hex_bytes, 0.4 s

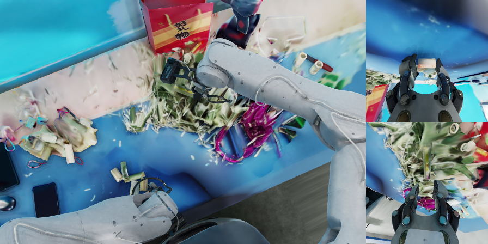R 48 1022 350, -16 98 6, 36 0 93, 36. L -113 1128 30, -17 97 19, -75 0 -67, 43. Camera 1148, 0 97 24, 100 0 0

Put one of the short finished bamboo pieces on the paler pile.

800800800800800800B207587F05AF8037FB803FFF
